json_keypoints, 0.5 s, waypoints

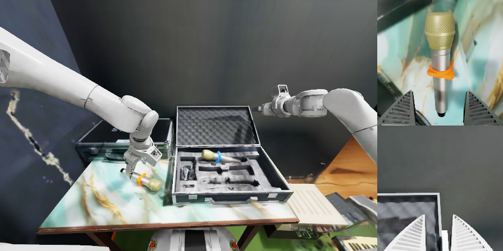R 577 -375 256, 86 1 -50, 1 -100 0, 42. L 292 275 84, 15 31 -94, -90 43 0, 84. Base. Camera -114 26 597, 84 0 -55, 0 -100 0
{"right": {"points": [473.5, -376.1, 316.4, 576.9, -344.1, 256.0, 577.5, -405.9, 255.9]}, "left": {"points": [274.4, 237.7, 196.3, 244.7, 297.7, 83.9, 339.0, 252.7, 83.5]}, "base": [0.0, 0.0, 0.000]}

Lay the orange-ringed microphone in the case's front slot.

{"right": {"points": [473.5, -376.3, 316.7, 576.8, -344.4, 256.2, 577.5, -405.8, 256.2]}, "left": {"points": [274.8, 240.9, 188.5, 248.3, 298.6, 76.0, 335.3, 258.7, 75.8]}}
